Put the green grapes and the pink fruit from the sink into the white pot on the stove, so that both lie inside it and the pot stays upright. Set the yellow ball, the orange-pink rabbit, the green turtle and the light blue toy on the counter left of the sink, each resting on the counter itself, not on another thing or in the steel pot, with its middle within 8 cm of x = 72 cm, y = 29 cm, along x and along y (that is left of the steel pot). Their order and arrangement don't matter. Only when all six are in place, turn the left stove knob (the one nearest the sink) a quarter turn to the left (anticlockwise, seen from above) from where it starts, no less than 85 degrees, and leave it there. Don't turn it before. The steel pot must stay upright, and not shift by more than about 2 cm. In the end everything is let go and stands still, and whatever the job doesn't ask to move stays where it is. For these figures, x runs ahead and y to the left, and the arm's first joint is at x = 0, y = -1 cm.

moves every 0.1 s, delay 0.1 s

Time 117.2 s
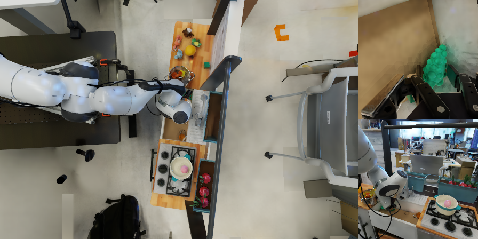C588 R509795300510589544546457578044e409665280

hold
hold
hold
hold
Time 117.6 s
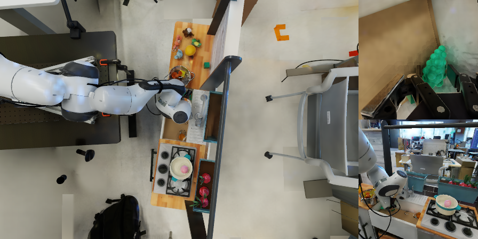C588 R509795300510589544547457577044e409665281

hold
hold
R500499500500499500460
R500499500500499500460
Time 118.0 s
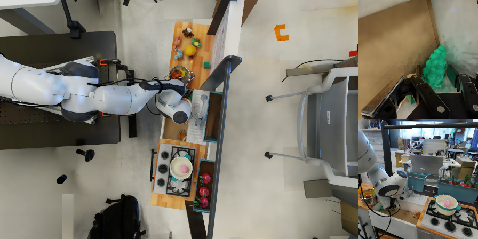C588 R509795300510589544547457577043e409665281

R500499500500499500460
R500499500500499500460
R500499500500499500460
hold
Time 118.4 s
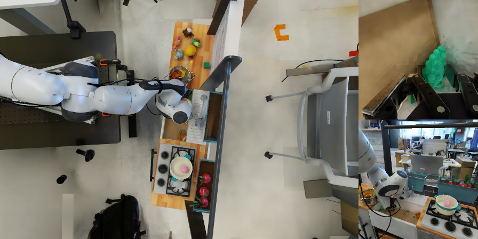C588 R509795300510589544547457577040e409665281

hold
hold
hold
hold
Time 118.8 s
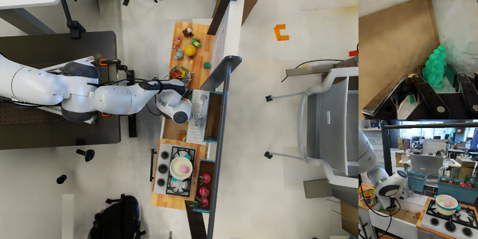C588 R509795300509589544546457577040e409665281

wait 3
R499494498
R498487497
R496479495
R494473493
R492467491
R491464490
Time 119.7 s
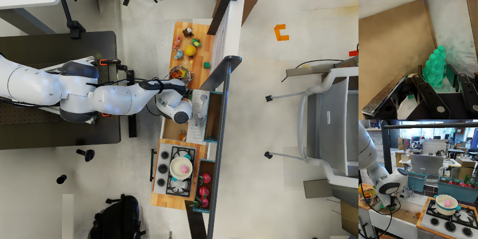C588 R509791300509589544546457578040e410661280

R487461487
R483459486499501498490
R476462479498500496490
R469465474496498495490
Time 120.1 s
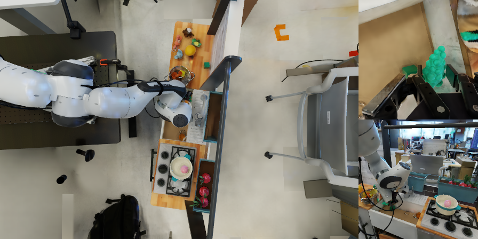C588 R509782295510589544546457578040e411649275

R470474481497498496490
R469476480497498496490
R470476478496498494490
R473477479496498494490
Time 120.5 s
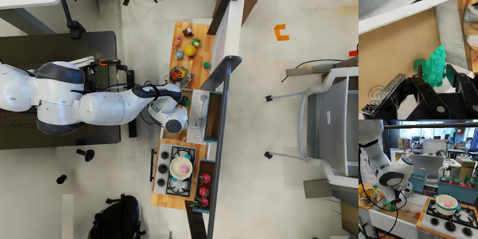C588 R503775286512591540543459580040e410636269

R473470470495497493490
R474463462494496492490
R478455454494495491490
R480451449493495491490
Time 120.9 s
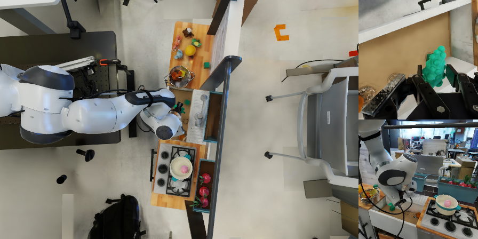C588 R497769274517592536538461584040e406627263

R483448448493495491490
R486448448493495490490
R489449449492494490490
R491451449492494491490e473462484
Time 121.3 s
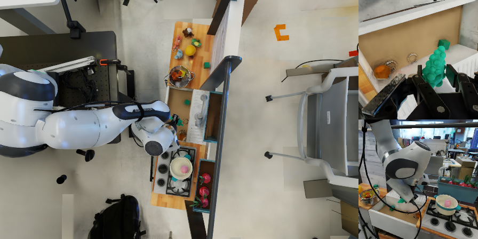C588 R494756255523592531532463587040e400615256

R493458454492495492490
R496465460493495493490
R497471464494495493490
R498481479496496495490
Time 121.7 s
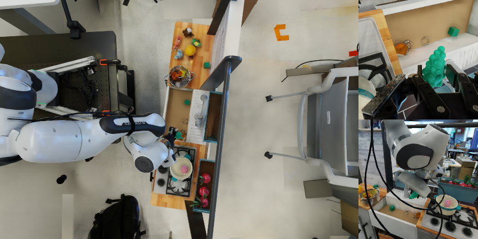C588 R493744238529592525526467591040e394608252

R500485478496496496490
R503485474496495495490
R506484467495495495490
R506486474496496496490
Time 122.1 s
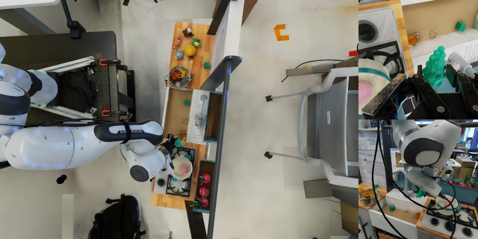C588 R493740229532592522523470593040e391606250

R508488471497496496490
R510490468497495495490
R513491461496495495490
R512495470497496496490
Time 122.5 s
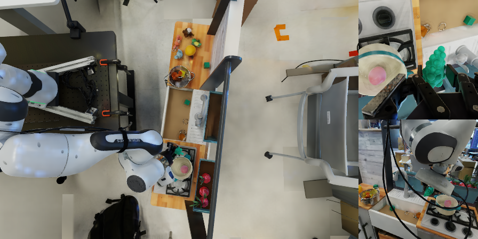C588 R494736219535592519519473594040e389607247

R514500469497496496490
R515503470497496496490
R516504469497496495490
R515504470497496496490
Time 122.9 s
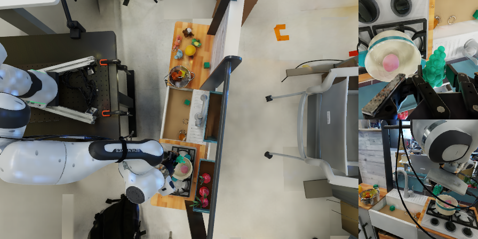C588 R496734209538591517517475595040e388609244

R512504477498497496490
R511507482498497497490
R510510487498497498490
R510511490498497498490
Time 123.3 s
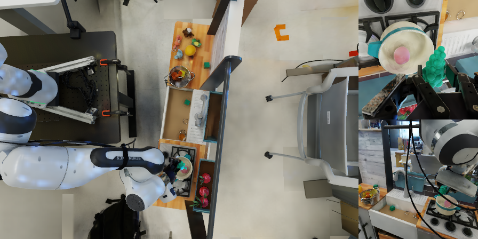C588 R498735202540590516515477596040e388614242

R509511491499498498490
R508511492499498498490
R507510492
R507510491499498498490
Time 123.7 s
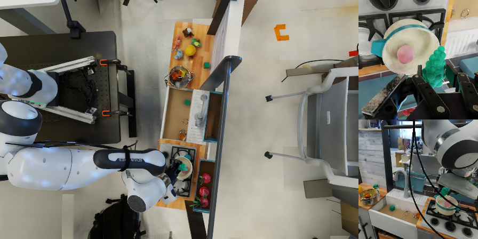C588 R499737199541590516514477596040e389617241

R506508492
R506506494
R505504496
R504503498
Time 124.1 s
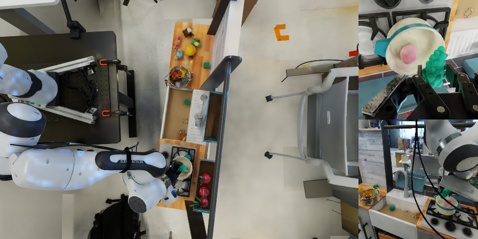C588 R500739198541590515513477596040e389620240

R504502499
R504502499
R503502500
R503502500
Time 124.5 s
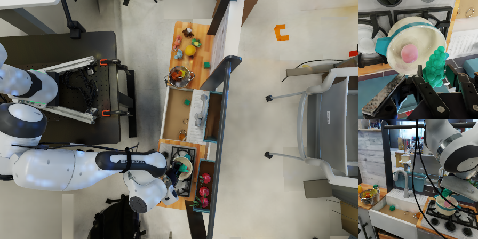C588 R501739197541590515512478597040e389620240

hold
hold
hold
hold
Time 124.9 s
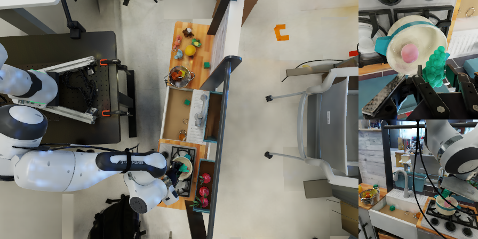C588 R501740197542589516511478597040e389622239

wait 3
R498502498496497496490
R497504496493493492490
R495507494490491488490
R493510493488489486490
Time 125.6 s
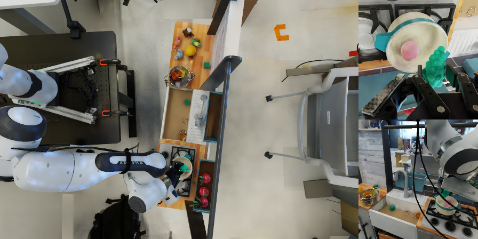C588 R502740197545588515507480598040e388622238

R491516494488490485490
R492520495488490486490
R494523497491493490490
R496523499494496494490
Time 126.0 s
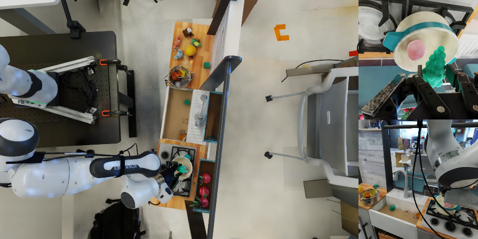C588 R500744194555582512494489599040e382626232

R499520501496499497490
R502515501497500498490
R503511499497500498490
R503510497497500498490
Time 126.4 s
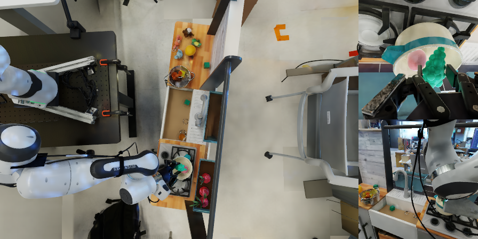C588 R499750195557581512491491599040e381631230

R502511496497501499490
R501512496497501499490
R501513497497501499490
R502510497497501499514
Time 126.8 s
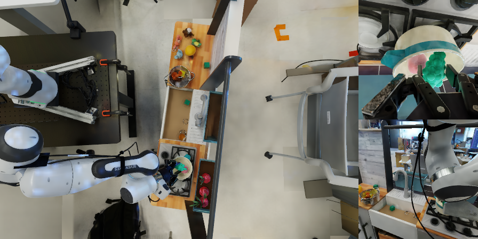C588 R499752195558581512491491599040e381633229

R502508497497501499509
R503505497497500499509
R503503497496500499500
R502503498497500499500
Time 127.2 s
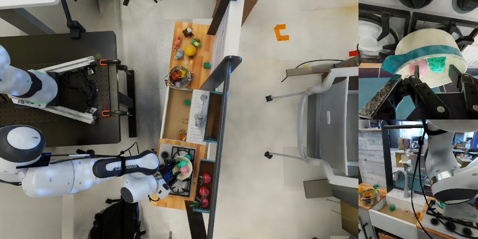C588 R499754195558581512491491599049e381635229

R502503498497501499500
R501503499
R501503500
hold
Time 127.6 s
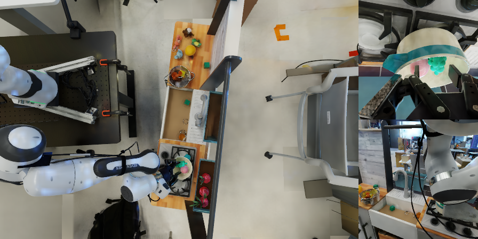C588 R500754194559580510492494599049e381635230

hold
hold
hold
hold
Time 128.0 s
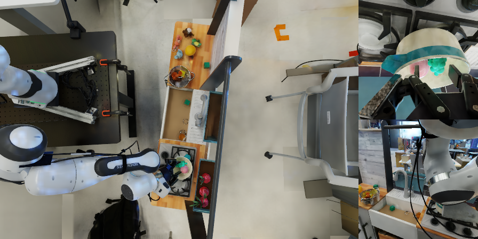C588 R500755194559580509492494600049e381635230

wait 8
R499491500
R499482500
R498472501500501501500
R496465503501502502500
R491467508504509504500
R486472511506516506500
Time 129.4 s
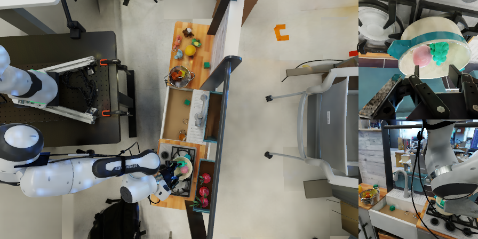C588 R501748193560580508494495600049e382631230

R481482513507521508493
R480488514507523509493
R481493515507524510492
R481494514507524509500
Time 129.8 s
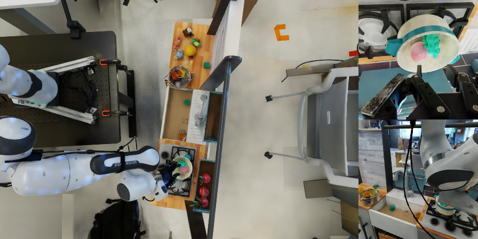C588 R498743194557582502513488598042e384622234

R482494513507525509495
R482495512507525509500
R482495512507525508494
R483495513507525508500
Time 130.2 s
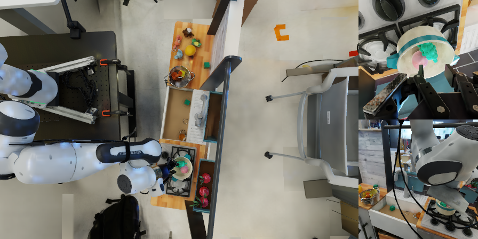C588 R494743196549587496537483591037e389615242

R484496514507525508493
R484497514507525508500
R484497516508525508495
R484498518509524508500
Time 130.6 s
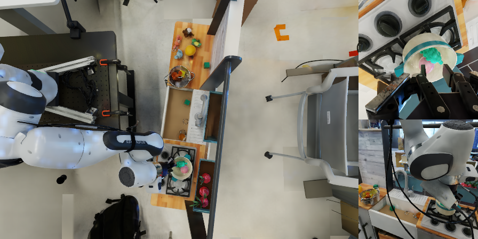C588 R491742197542590488560482578030e395611252

R483499518509524508495
R482500518510524508500
R482502519510525508495
R482503519510525508500
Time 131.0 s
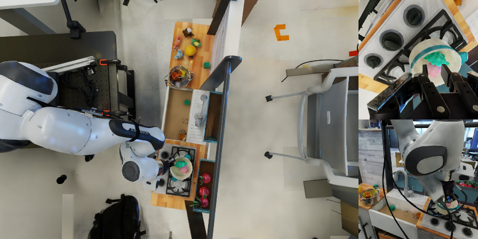C588 R488742199533593485578482560024e400609262

R482504520510524508500
R482505520510524508500
R482506520510524508500
R483507519509522508500
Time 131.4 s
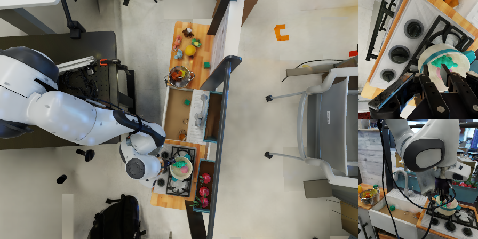C588 R484742202523596485591484538022e403608270

R486508518507518507500
R487510516506515506500
R488512515506513506500
R487513514506513506500
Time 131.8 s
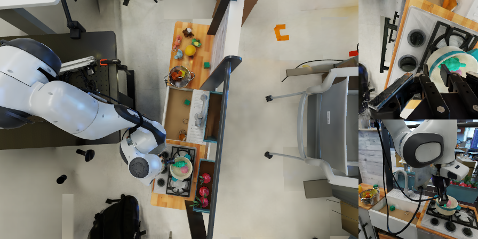C588 R481742204516598487597486520022e404608275

R488514514506513506500
R491512512505509505500
R494511511503505503500
R497510510503503503500
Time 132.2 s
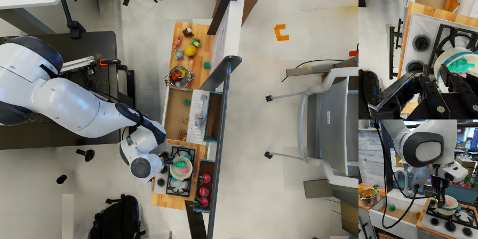C588 R478743206512599489599489509022e405608277

R497509510502502503500
R497509510502501503500
R498508510502501502500
R498507508
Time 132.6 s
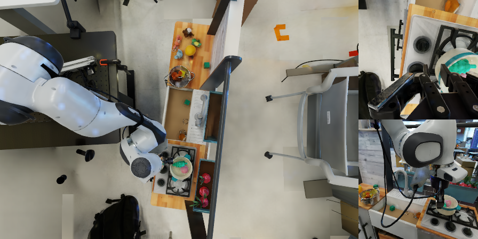C588 R478744206511599490599489507022e405608277

R499505504
R499503502
hold
hold
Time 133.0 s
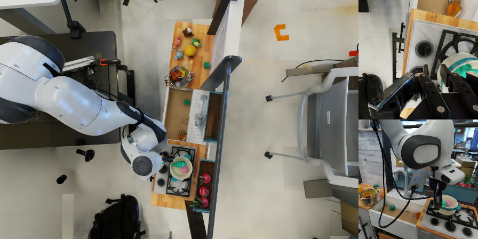C588 R477746208510599491599491506022e406609278

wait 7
R501513499500505498500
R502526499500511495500
R502537499500512494500
R504541498498511494500
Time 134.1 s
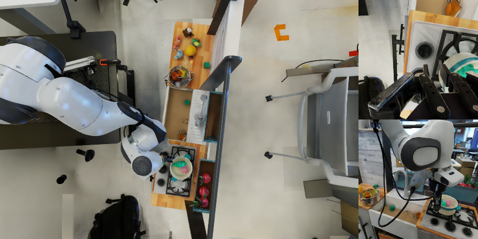C588 R477748209511599491599489501022e406610277

R504535496498508495500
R506529496498505496500
R507523496498503496500
R507518496498502496500
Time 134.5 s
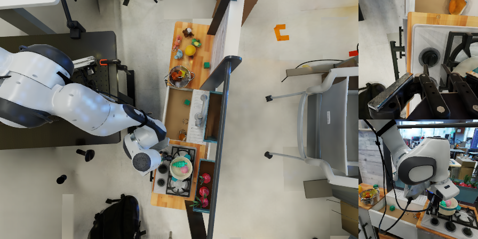C588 R476758209512599491599487494022e408617275

R506516496498501497500
R505512497498501497500
R505511497498501497500
R505511497498501497500
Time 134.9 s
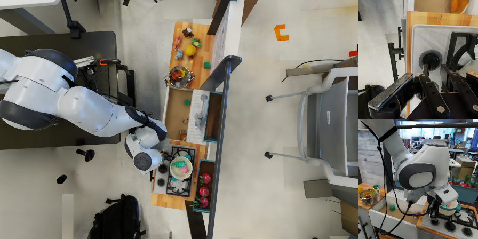C588 R477762208513599490599486493022e409620274

R504512497498500497500
R504513497498500498500
R503510497498500498500
R504507497498500498500
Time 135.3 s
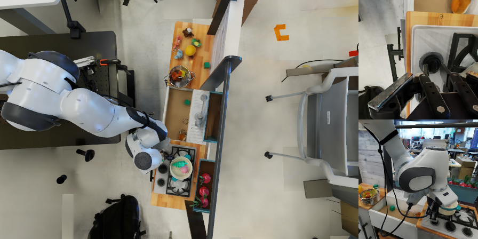C588 R477765208513599491599486492022e409622273

R504504498498500498500
R504503498498500497500
R503502498498500497500
R502503498498501498500
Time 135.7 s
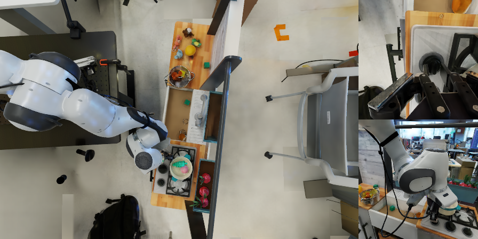C588 R478766208514599490599486493022e409623273

R501503499
R500502499
hold
hold
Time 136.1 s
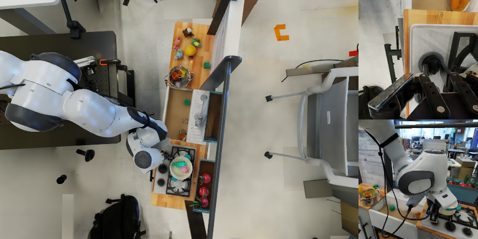C588 R478766208515598489598484492022e409624273

R501499500500499500478
R501499500500499500478
R500499500500499500480
R500500500500499500490
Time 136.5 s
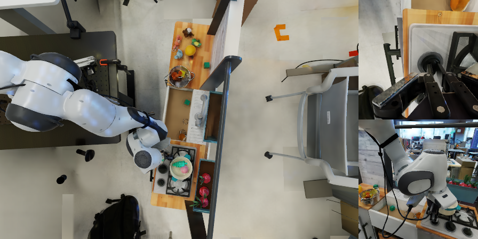C588 R478766208515598489598484492009e409624273

R500500500500500500492
R500500500500500500492
R500500500500500500492
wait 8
R500500500498486501491
R500500500496473503491
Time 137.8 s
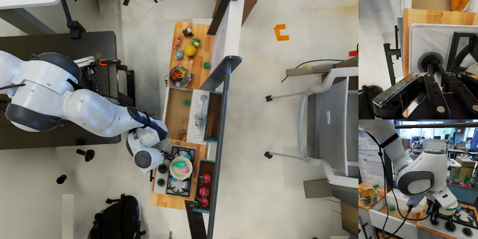C588 R478766208515598489599484494008e409624273

R500500500494462504491
R500500500493457505491
R500500500492454505491
R500500500492453505492
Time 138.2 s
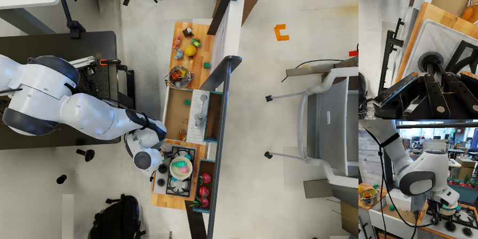C588 R478766208515598489595489530008e408623270

R500500500492453505492
R500500500492453506492
R500500500492453506492
R500500500491453505492
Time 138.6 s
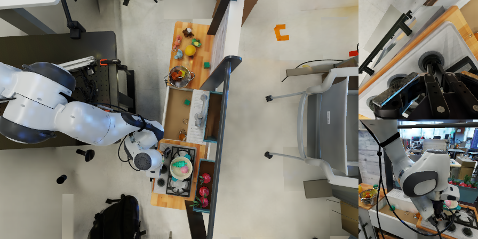C588 R478766208515598490571497570008e406622265

R500500500492453505492
R500500500492453505492
R500500500492453505492
R500500500491452505492
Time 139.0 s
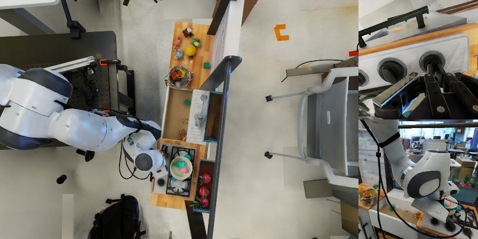C588 R478766208514598490531505595008e404621261

R500500500493466503492
R499500500496480501492
R499500500497490500492
R499500500498495500492
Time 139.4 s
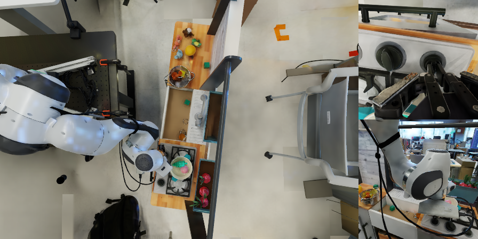C588 R478766207514598490499510599008e403621258

R499500500498497500519
R499500500498498500519
R499500500498498500519
R497501501499498501510
